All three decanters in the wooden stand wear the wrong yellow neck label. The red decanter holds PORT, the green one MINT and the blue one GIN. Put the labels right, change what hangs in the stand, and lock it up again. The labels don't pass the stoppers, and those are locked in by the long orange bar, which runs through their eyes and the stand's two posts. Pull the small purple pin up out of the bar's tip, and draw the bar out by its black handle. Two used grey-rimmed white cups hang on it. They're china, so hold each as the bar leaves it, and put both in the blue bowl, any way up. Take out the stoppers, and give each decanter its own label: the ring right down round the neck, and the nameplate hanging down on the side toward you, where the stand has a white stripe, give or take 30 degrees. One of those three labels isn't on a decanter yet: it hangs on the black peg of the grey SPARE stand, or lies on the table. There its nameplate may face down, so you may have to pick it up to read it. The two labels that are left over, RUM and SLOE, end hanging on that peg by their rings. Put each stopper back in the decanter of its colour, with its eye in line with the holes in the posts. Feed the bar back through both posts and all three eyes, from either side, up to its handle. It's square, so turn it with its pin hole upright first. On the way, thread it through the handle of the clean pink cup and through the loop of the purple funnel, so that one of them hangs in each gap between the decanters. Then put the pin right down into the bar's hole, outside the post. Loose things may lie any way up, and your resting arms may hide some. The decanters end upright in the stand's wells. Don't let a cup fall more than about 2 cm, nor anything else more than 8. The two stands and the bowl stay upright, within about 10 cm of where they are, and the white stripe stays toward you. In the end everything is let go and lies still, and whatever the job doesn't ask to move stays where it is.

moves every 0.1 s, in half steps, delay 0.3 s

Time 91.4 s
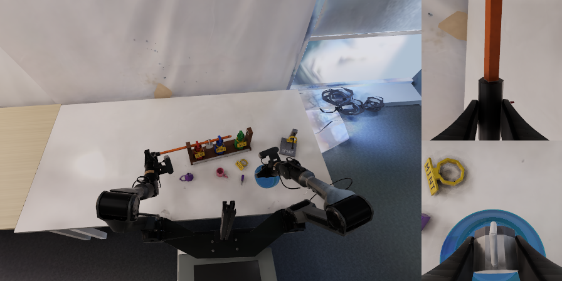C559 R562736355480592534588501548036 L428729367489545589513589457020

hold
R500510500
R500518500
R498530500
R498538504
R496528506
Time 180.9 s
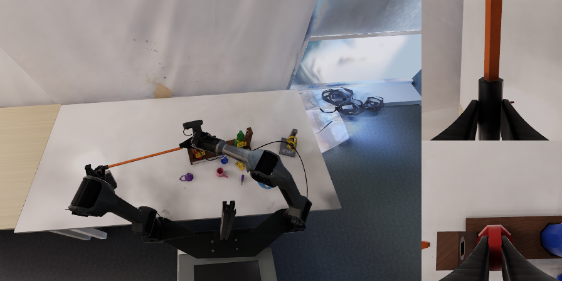C559 R481722383482589543593502536010 L369731351490545589514589457020

R500510498
R502512498
R502514498
R500514498
R500512498
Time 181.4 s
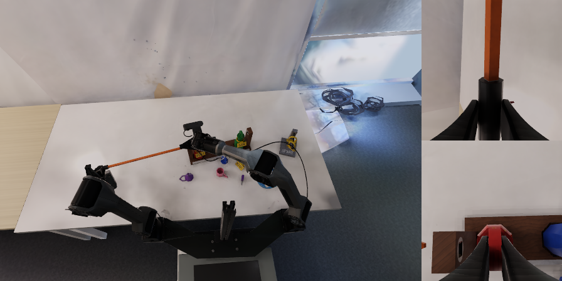C559 R481724383482589543593502536010 L369731351490545589514589457020

R500508498
R502506498
hold
hold
hold
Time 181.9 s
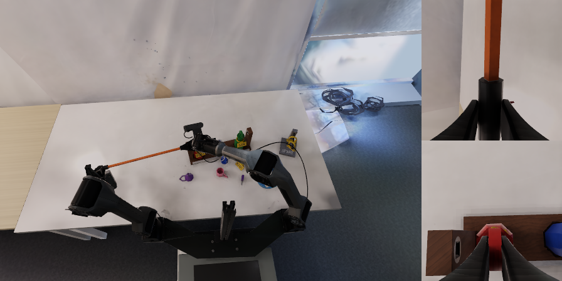C559 R481726383482589543593502536010 L369731351490545589514589457020

hold
R500500498500500498519
R500500498500500498519
R502500498500500498512
hold
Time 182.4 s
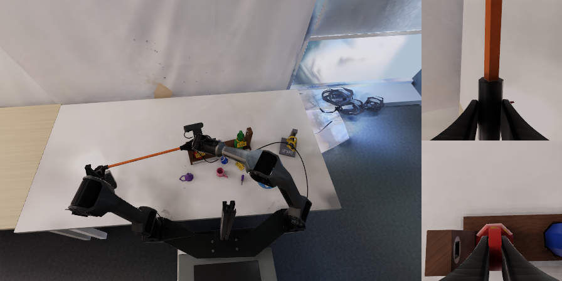C559 R481726383482589543593502536013 L369731351490545589514589457020

hold
hold
hold
R502488494
R503478488
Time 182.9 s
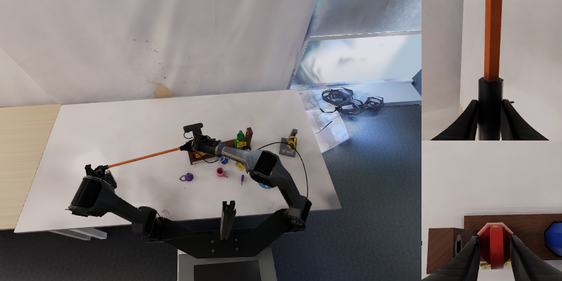C559 R481726382482589543593501536028 L369731351490545589514589457020

R505468484
R504458480
R511454483
R519454483498500502500
R544462495496498502500
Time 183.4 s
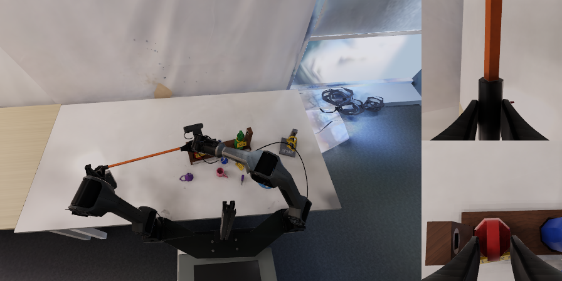C559 R482724381484589543593500536028 L369731351490545589514589457020

R566472503494498500500
R558484506494498500500
R561488517
R565492521496498504500
R568492523496498504500
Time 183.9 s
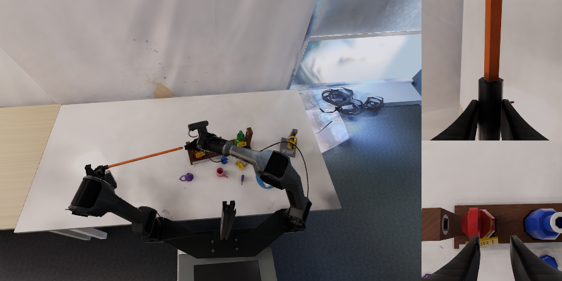C559 R490717379485590541593500536028 L369731351490545589514589457020

R574492526
R574492526
R572494524500496504500
R572494526500498504500
R574494526
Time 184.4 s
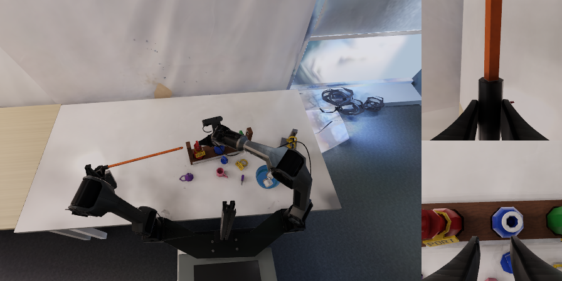C559 R505717383486591538593500536028 L369731351490545589514589457020

R572494526500498504500
R566494525
R556496522
R545498519500498504500
R535498517
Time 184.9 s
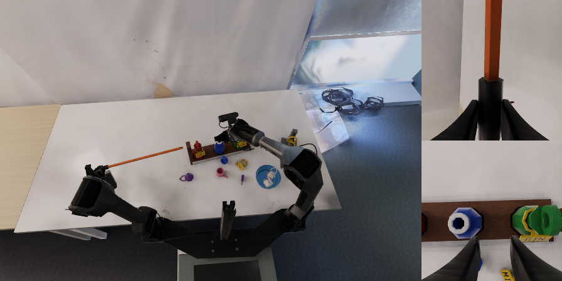C559 R522717388486592536594500535028 L369731351490545589514589457020

R525496514
R519496513
R515496513
R511496513
R511496513
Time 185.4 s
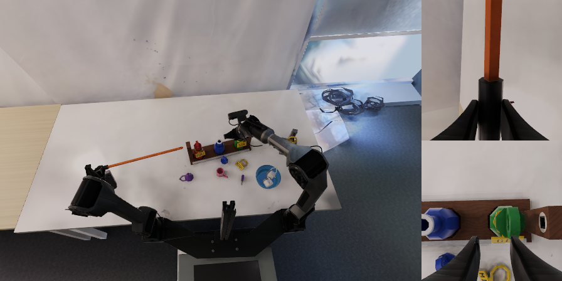C559 R531718391487593535593500536028 L369731351490545589514589457020

R509496511
R511496513
R507494511
R503492508
R498492506
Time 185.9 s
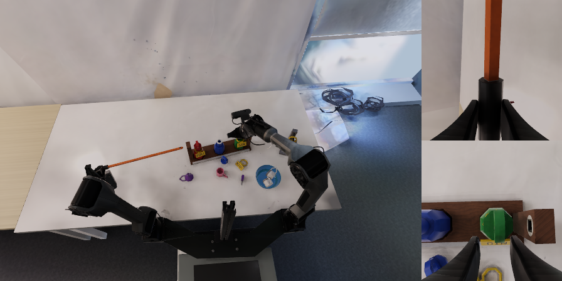C559 R535719393486593534593500536028 L369731351490545589514589457020

R496492504
R496492504
R496492504
R496492504
R498496504
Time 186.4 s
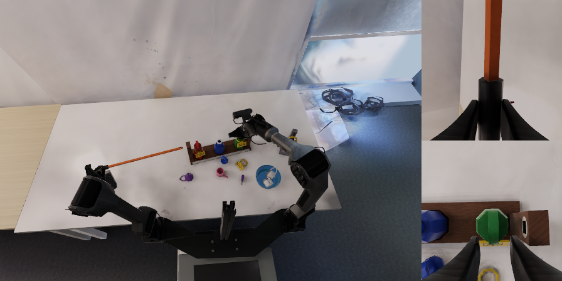C559 R536719393486593534593501536028 L369731351490545589514589457020

hold
hold
hold
hold
R497516508
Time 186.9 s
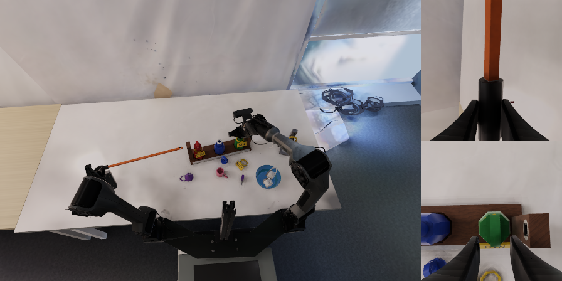C559 R536719394484592536593502536028 L369731351490545589514589457020

R497530514500498498500
R494544520
R496554522498496498500
R499542516
R501526508
R500512502498500498495
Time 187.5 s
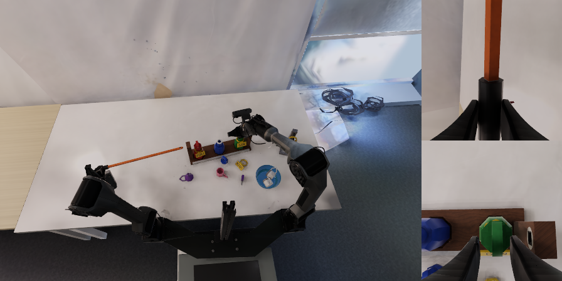C559 R535722396483592536593502537028 L369731351490545589514589457020

R500508500498500498495
R500508500498500498491
R500510500498500498491
R500508500498500498491
R500504500498500498492
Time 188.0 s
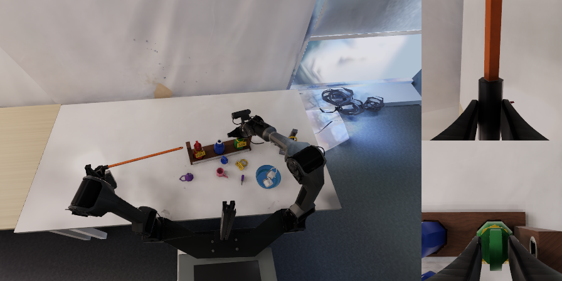C559 R535725397483592536592502538022 L369731351490545589514589457020

R500500500500500500494
R500498500500500500495
R500498500500500500495
R500498500500500500495
R500498500500500500506
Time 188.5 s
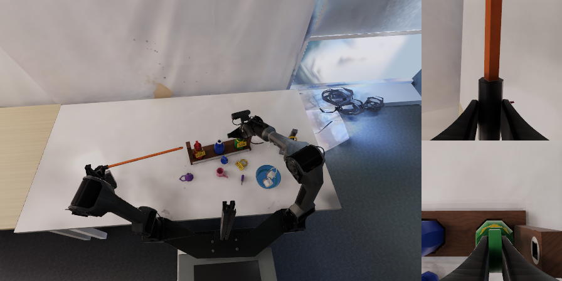C559 R535726397484592535593502538010 L369731351490545589514589457020

R500486500
R500474500
R500466500
R500460498
R498454498
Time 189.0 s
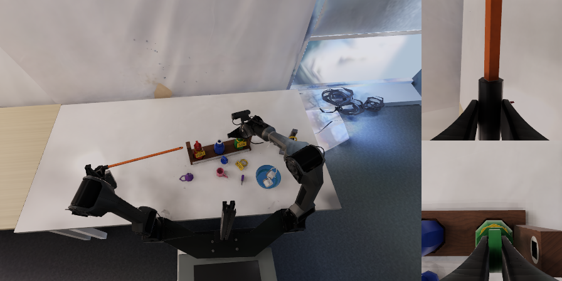C559 R535726397484592535593502538009 L369731351490545589514589457020

R498452498
R498464498
R498478498
R498488498
R498492498
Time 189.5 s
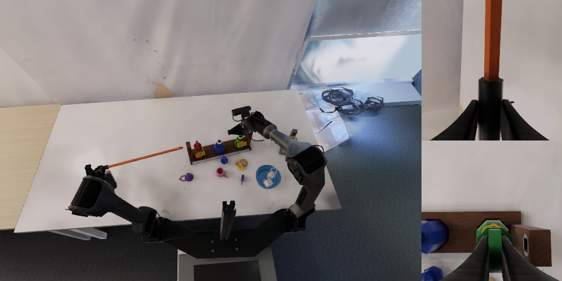C559 R535719398485593535593501538009 L369731351490545589514589457020

R498492500
R498492500
R498492500
R500494500
R500496500
hold
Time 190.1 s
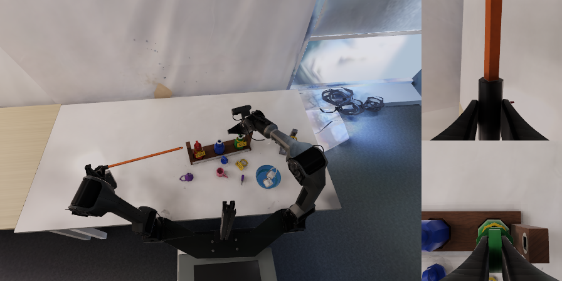C559 R535718397484593535592501538009 L369731351490545589514589457020

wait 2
R505504482498498500500
R511506463498496502500
R524522448496494502500
R532538444498492502500
R544554455498492500500
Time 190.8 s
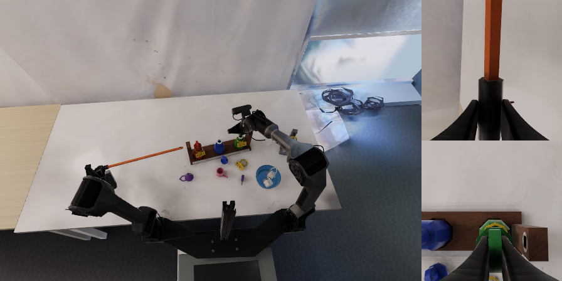C559 R535717396483592535592502538009 L369731351490545589514589457020

R551562468500494500500
R548560476
R550562480502496500500
R550564480502496498500
R550564480
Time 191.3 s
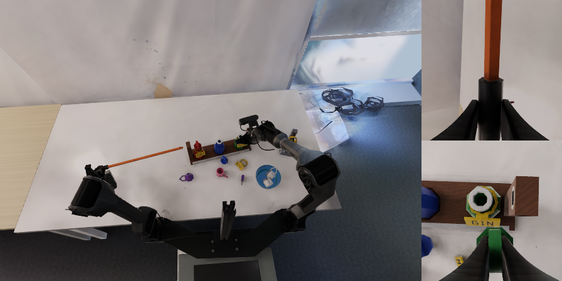C559 R543724387482593532591503542009 L369731351490545589514589457020

R531544484
R523540488504496500500
R519538489
R521540490502496498500
R513540491
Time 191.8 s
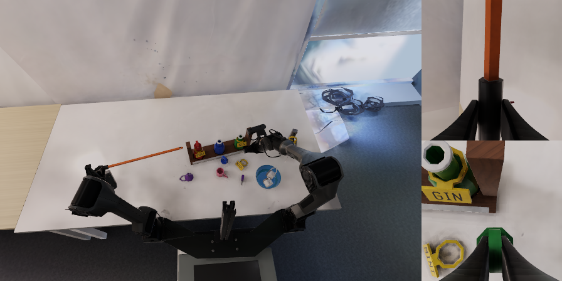C559 R553735382482593532590502544009 L369731351490545589514589457020

R506538494
R502538494
R502530496
R502528494
R502528494
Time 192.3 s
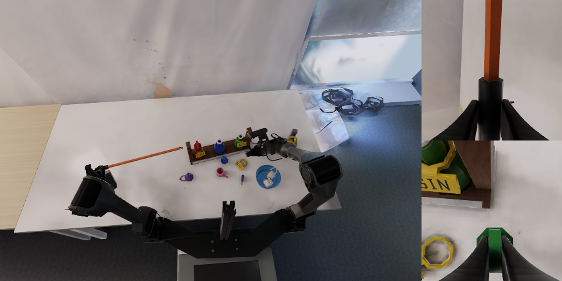C559 R555740382482592533589501546009 L369731351490545589514589457020

R503530492
R503532492
R502528494
R502522494
R502516494
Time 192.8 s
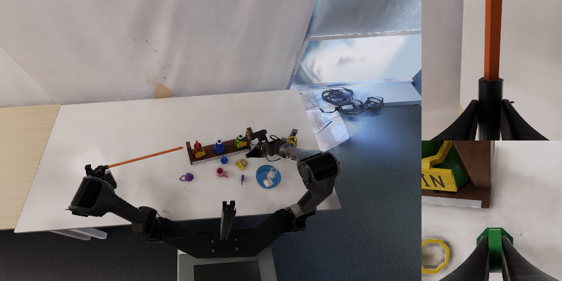C559 R555744382482592534589501546009 L369731351490545589514589457020

R503514492498500500519
R503514492498502500519
R502512494498502500512
R502508496
R500504498
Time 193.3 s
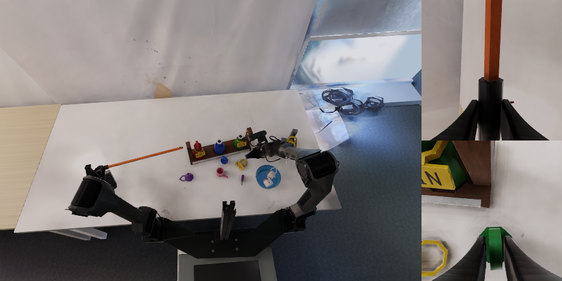C559 R555745382482592533589501546021 L369731351490545589514589457020

hold
hold
hold
hold
hold
